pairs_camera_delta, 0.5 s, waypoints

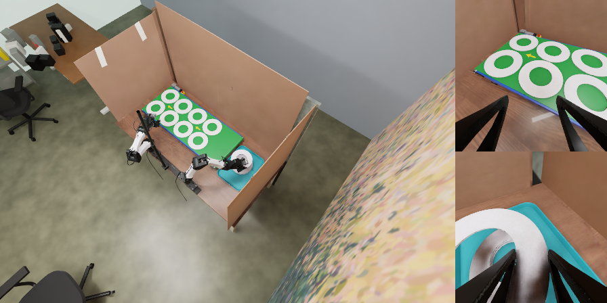R 157 128 2057, 74 3 67, 35 84 -41, 48. L -685 -302 2161, 22 -48 85, 97 23 -12, 72. Camera 2001, 0 -45 -89

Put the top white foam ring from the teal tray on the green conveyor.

R: position x=-20 y=-36 z=+18 rotation rx=-0.3 ry=+0.7 rz=-0.3 grip=-5 | L: position x=+0 y=+0 z=+0 rotation rx=-0.5 ry=+0.0 rz=+0.1 grip=+1
